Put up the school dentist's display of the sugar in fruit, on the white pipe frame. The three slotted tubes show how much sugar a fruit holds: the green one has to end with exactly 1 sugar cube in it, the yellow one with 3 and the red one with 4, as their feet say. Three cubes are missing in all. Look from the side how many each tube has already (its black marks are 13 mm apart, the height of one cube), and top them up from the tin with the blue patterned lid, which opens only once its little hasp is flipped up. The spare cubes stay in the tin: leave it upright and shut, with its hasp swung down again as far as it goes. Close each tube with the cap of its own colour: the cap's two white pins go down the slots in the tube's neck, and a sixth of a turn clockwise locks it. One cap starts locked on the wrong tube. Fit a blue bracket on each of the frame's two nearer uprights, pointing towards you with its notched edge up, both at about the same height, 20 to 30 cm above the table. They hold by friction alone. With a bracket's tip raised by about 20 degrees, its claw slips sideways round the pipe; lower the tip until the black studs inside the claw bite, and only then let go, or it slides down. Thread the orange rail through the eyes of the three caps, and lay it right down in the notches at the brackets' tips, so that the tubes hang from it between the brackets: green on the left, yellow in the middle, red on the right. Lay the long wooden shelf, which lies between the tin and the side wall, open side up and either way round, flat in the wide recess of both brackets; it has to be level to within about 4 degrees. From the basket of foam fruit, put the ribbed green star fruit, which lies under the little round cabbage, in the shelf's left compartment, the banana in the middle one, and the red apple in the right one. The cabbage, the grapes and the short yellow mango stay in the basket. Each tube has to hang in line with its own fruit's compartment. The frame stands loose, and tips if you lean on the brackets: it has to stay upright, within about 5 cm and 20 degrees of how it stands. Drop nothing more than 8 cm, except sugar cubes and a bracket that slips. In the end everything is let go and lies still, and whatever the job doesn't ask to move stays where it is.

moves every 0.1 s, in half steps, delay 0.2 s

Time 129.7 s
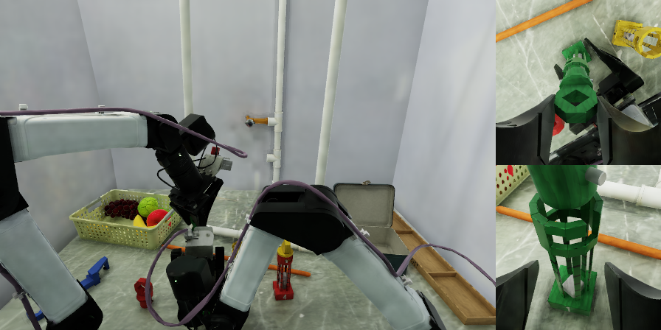C521 R472619393490505599600501510064 L472590388527590535581499441038

hold
L502504500
L502506502498500502490
L502512502496500504490
L502516504494500504490
L504520504492500506490
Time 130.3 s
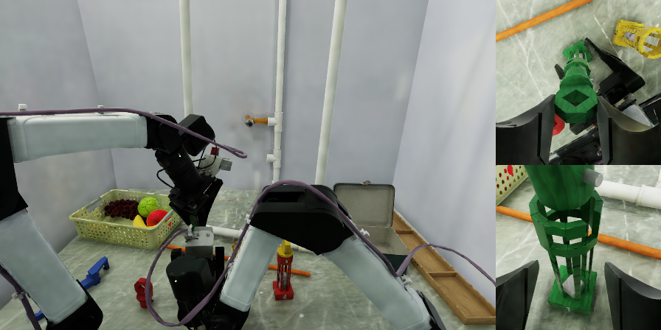C521 R472619393490505599600501510064 L472590388527590536581499441038

L504524504490500506490
L504526504490500506490
L504524504490500506490
L504524502490502506490
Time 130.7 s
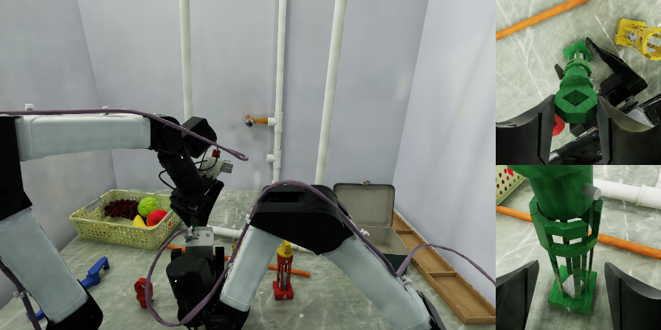C521 R472619393490505599600501510064 L472592389525591534581500441038

L506526502490502506490
L504526502490502506490
L504524502490502506490
L504524502492502506490
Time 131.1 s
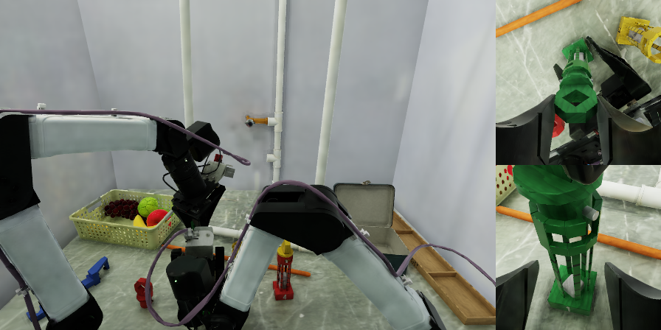C521 R472619393490505599600501510064 L472594389523592531581500441038

L504524500490502506490
L504522500492502506490
L500500500500500500490
hold
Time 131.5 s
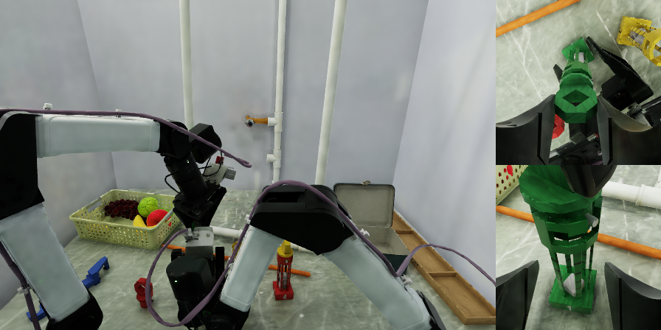C521 R472619393490505599600501510064 L473595389522593531581500441038

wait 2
L500504500
L500508500498500502490
L500512502496500504490
L500516502494500504490
L500518502494500504490
L500522502492500506490
L502522500492500506490
L502522500494500506490
L502522500494500506490
L500522502494500506490
L500522502494500506490
L500522502494502506490
L498522502494502506490
L498522502494502506490
L498516500496502504490
L500510500
L498500498500502500490
L498490498504502498490
L498480496506502496490
L498470494510504494490
L498466494510504492490
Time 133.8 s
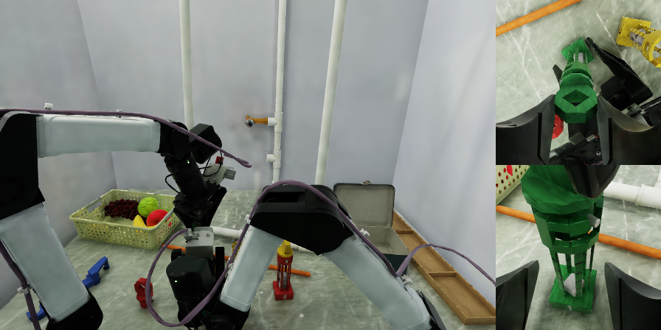C521 R472619393490505599600500510064 L473595389522593531581500442038

L496466496510502492490
L498476496508502494490
L500486496
L500492498
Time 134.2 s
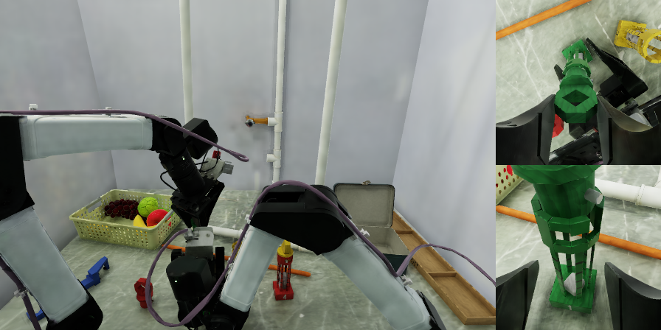C521 R472619393490505599600500510064 L472591389526590535581499442038

L498492498
L500492500
L500490498
L500492498
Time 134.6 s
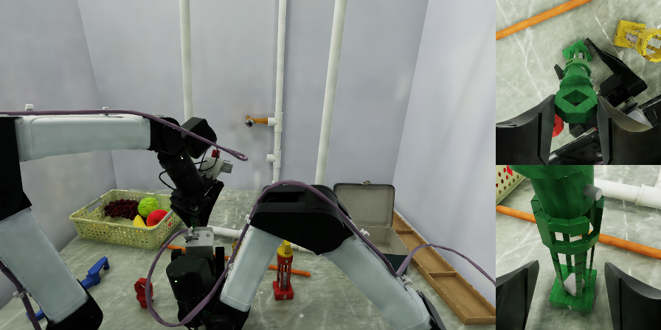C521 R472619393490505599600500510064 L472591389526590535581499442038

L500494500
hold
hold
hold
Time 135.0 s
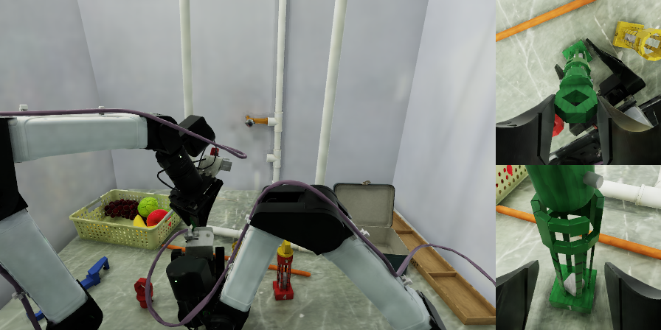C521 R472619393490505599600500510064 L472590388527589536581499442038

L504500500
L506500502498498500490
L504502502
L504500502
L504500502
L504500502
L504500502
L504500502
L504500502
L504498502
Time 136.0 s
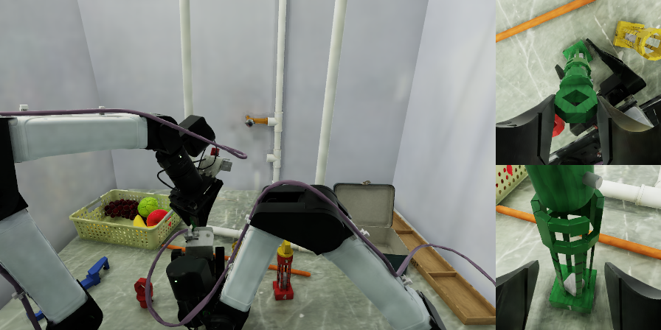C521 R472619393490505599600500510064 L472591389526590535581499441038

L504494502
L502492502
L502494500
L502496500
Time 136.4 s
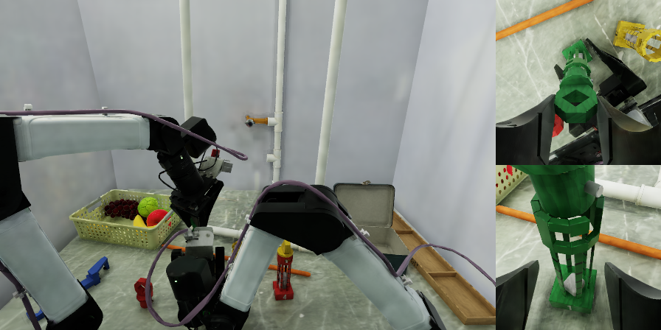C521 R472619393490505599600500510064 L472591389526590535581499442038

hold
hold
hold
hold
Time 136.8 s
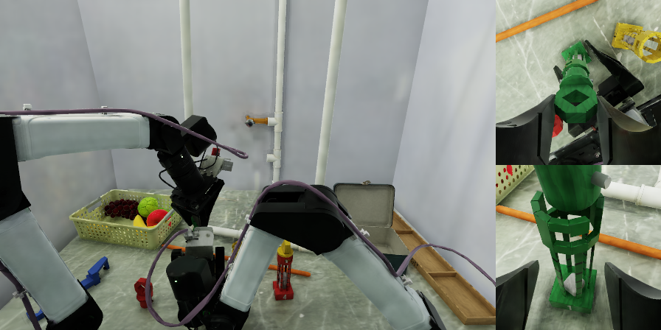C521 R472619393490505599600500510064 L473590389527590535581499442038

hold
L498502498
L496506498498498502490
L496510500496498504490
L498516500496498506490
L498520500494498506490
L498520500494498506490
L496524500492498508490
L494528500492500508490
L494526500492500508490
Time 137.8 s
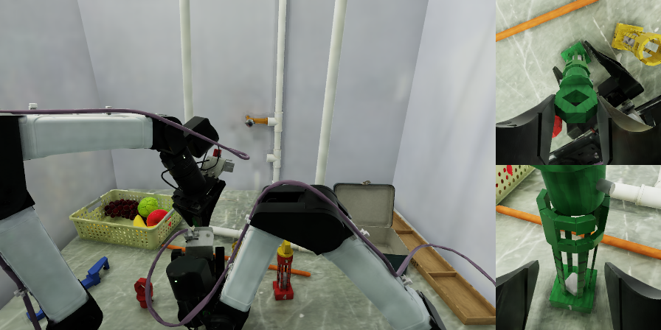C521 R472619393490505599600500510064 L474592389525590534582499442038

L494522498494500506490
L494524498494500508490
L494528498492500508490
L500500500500500500490
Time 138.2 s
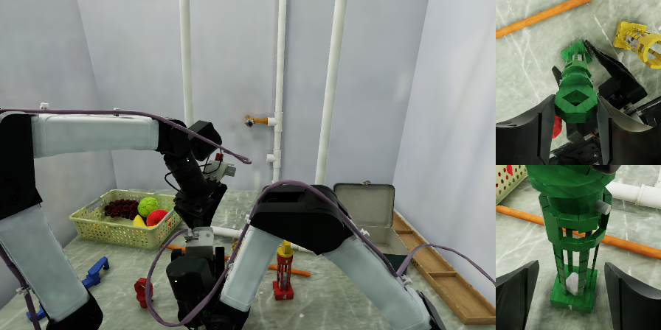C521 R472619393490505599600500510064 L474594389523592532582499443038

hold
hold
hold
L498498498
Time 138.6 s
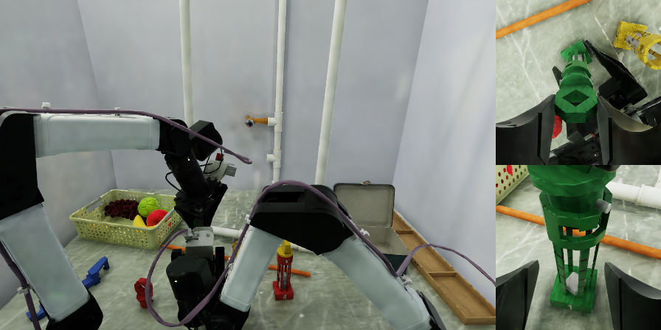C521 R472619393490505599600500510064 L474594389523592532582499443038

L496494498502500498490
L494488496506500496490
L492480492508500496490
L490478493508500494490
L490482493508500496490
L490492494
L492502494
L492506494
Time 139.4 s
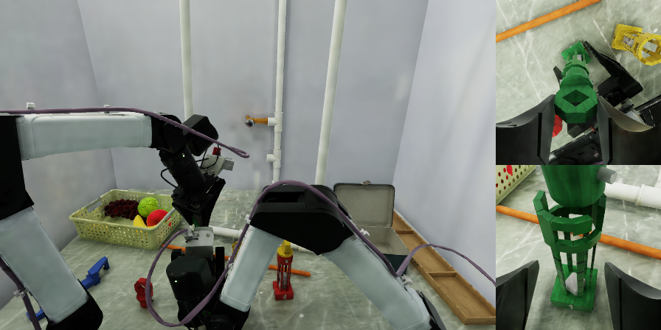C521 R472619393490505599600500510064 L473590389526590536582499443038

L492506496
L492506496
L492506496
L494506496
L496504498
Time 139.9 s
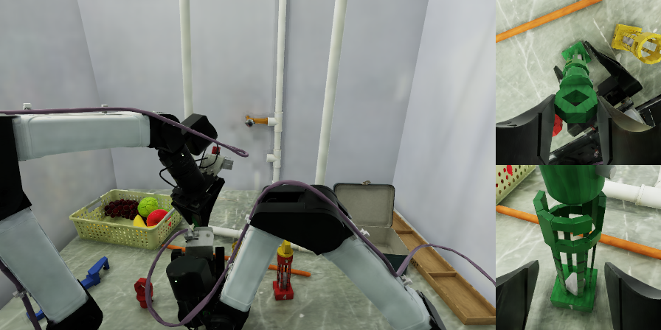C521 R472619393490505599600500510064 L473590389526590536582499443038

hold
hold
hold
L502500502502500496490
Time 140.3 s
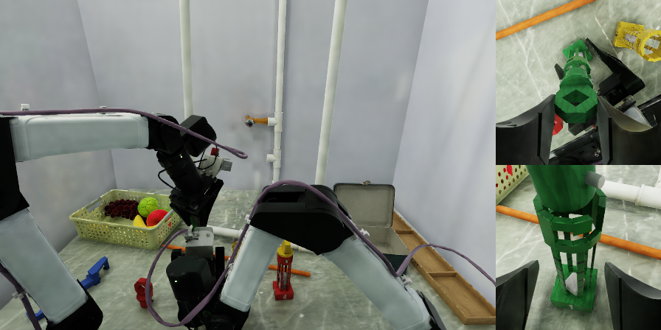C521 R472619393490505599600500510064 L472590388526590536582500443038

L502500502504500492490
L502500504504500492490
L506496504504500492490
L506496504
L506498504
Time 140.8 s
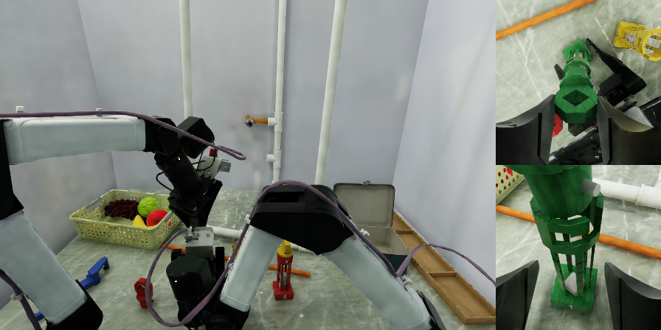C521 R472619393490505599600500510064 L472590388527589538582499443038

L504498504
L504498502
L504498502
hold
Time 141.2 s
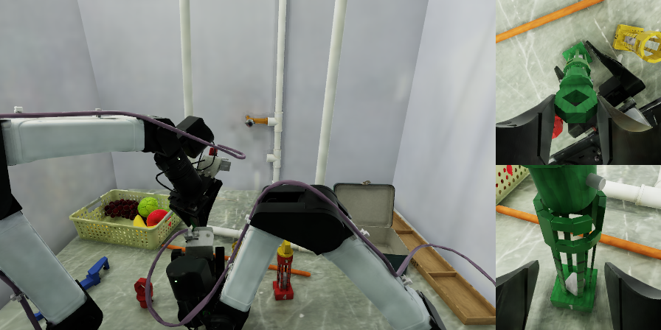C521 R472619393490505599600500510064 L472590389528588538582499443038

hold
hold
hold
hold
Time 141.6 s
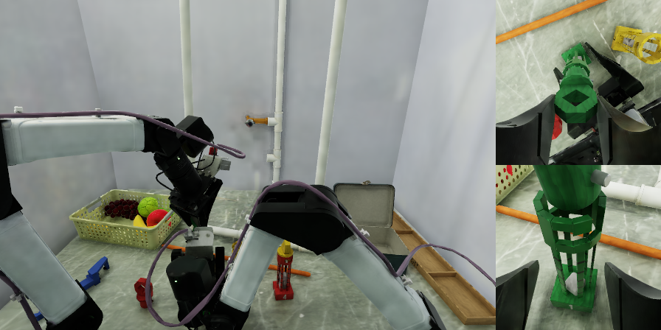C521 R472619393490505599600500510064 L473590389529588538582498443038

L500502502500502502490
L502506502
L502510504496502504490
L502516504494502504490
L502522504494502506490
L502524504492502506490
L502522504492502508490
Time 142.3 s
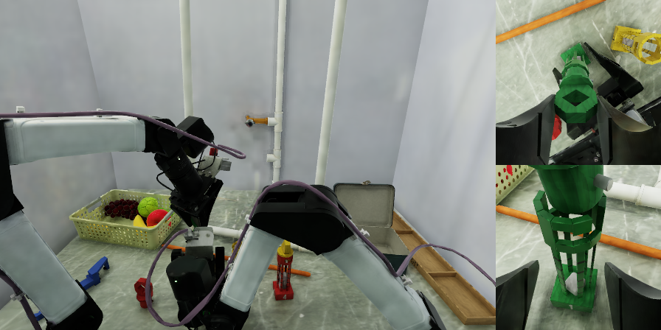C521 R472619393490505599600500510064 L473591389528589537582498443038

L502524502492502508490
L502524502492502508490
L502522502494502508490
L500500500500500500490
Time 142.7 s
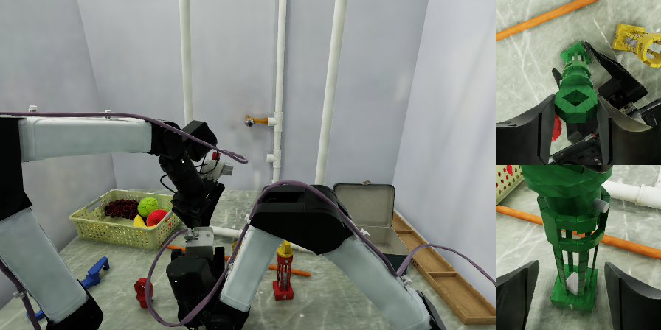C521 R472619393490505599600500510064 L473593389527590535582498443038

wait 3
L500496500502500500490
L500490500504500498490
L500484498506502496490
L500478498508502496490
L500480498508502496490
L500488500
L500494500
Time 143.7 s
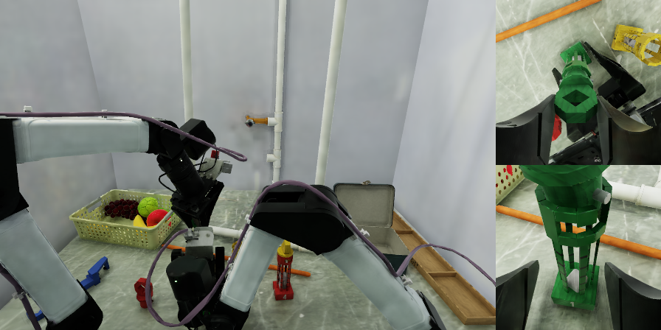C521 R472619393490505599600500510064 L473591389528589537582498442038

hold
hold
L502498502
L504498504502500500490
L504498504
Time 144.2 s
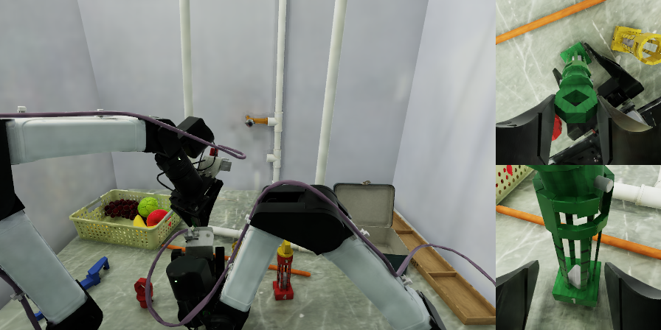C521 R472619393490505599600500510064 L473591389529588537582498442038

L502498504
L502498504
L502498504
hold
L500498504
L500498504
L500498504
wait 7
L502498502
L502496502
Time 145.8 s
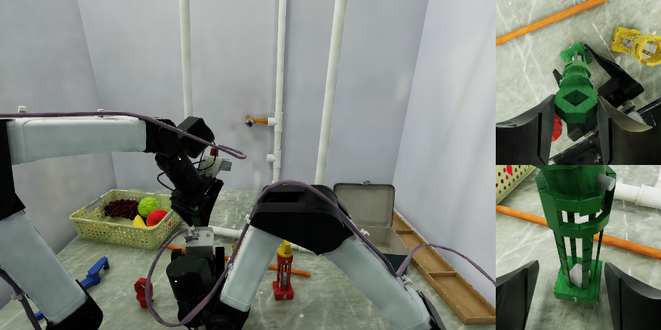C521 R472619393490505599600500510064 L473591389529588537582498442038

hold
hold
hold
hold
hold
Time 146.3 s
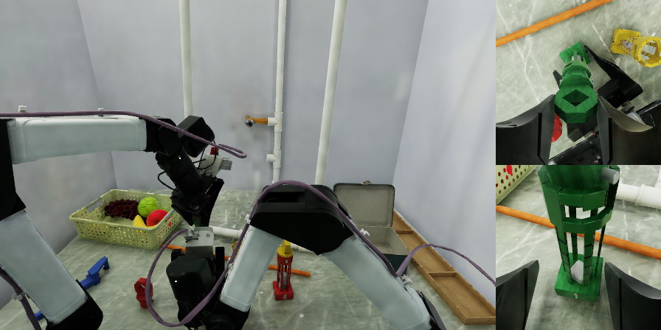C521 R472619393490505599600500510064 L474591389529588538582498442038

L502502502498496500490
L502504506498494502490
L502510504496494502490
L500516504494494504490
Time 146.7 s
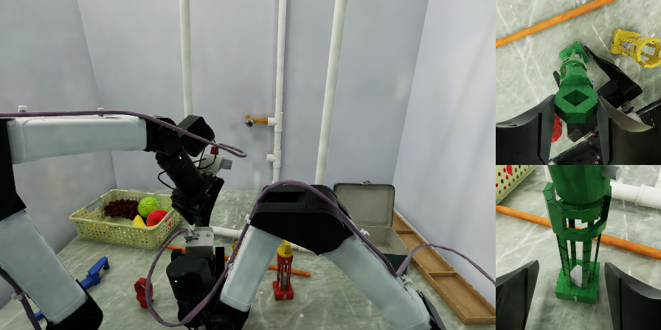C521 R472619393490505599600500510064 L474590390529588538582498443038

L498518500494496504490
L498520500494498506490
L496526496492498506490
L494530496490498508490
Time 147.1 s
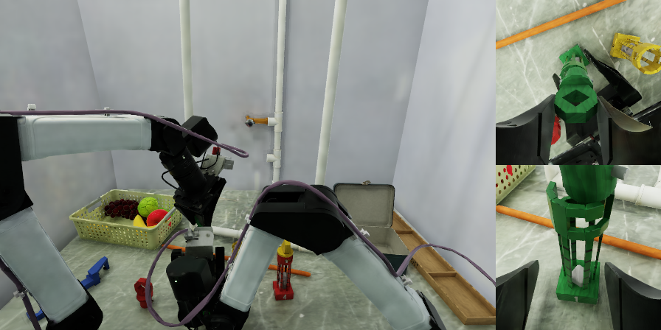C521 R472619393490505599600500510064 L475591391529588538583497444038

L492536492489498511490
L500500500500500500490
L500500500
L496502496
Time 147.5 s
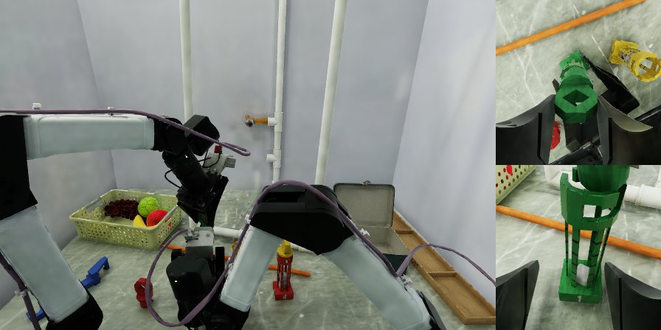C521 R472619393490505599600500510064 L477591393530587539583497444038

L496502496
L494502492
L492502490
L487502485
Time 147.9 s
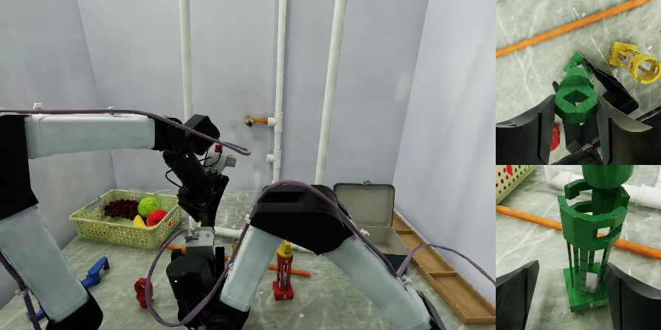C521 R472619393490505599600500510064 L477590393530587539583497444038

L483502481496498504490
L479502477
L477502475496498504490
L475502473496498504490
L475506475494498506490
L477510475494498506490
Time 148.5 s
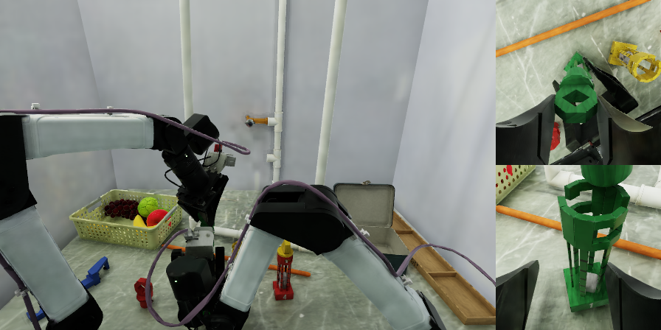C521 R472619393490505599600500510064 L476589393530587540583497444038

L479514477492498506490
L479514479494498506490
L479512479494498506490
L481512479494498506490
